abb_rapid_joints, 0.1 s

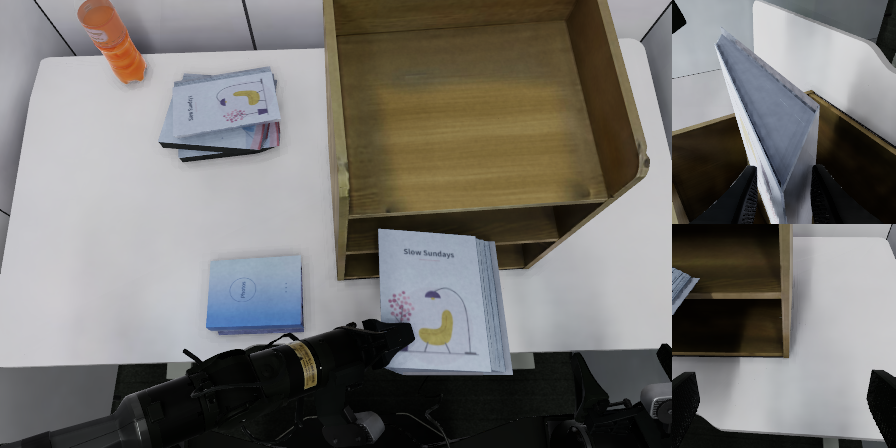R joints 2 0 -30 2 65 -2, 101 -300 259, 86 7 -50, 6 -100 -2, 99. L joints -68 69 -42 -6 10 107, 137 -32 253, 28 -79 -54, -5 55 -83, 29. Camera 46 31 957, 32 1 -95, -3 -100 -2
T_ROB_R: MoveAbsJ [2.4,-0.4,-29.5,1.5,65.2,-1.5], vmax, fine, tool0;
T_ROB_R: g_MoveTo 99.2;
T_ROB_L: MoveAbsJ [-67.9,68.9,-41.9,-5.7,9.6,107.1], vmax, fine, tool0;
T_ROB_L: g_MoveTo 29.3;

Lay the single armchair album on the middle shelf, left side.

T_ROB_L: MoveAbsJ [-62.5,73.9,-45.5,-3.5,6.6,105.2], vmax, fine, tool0;
T_ROB_L: g_MoveTo 0.0;
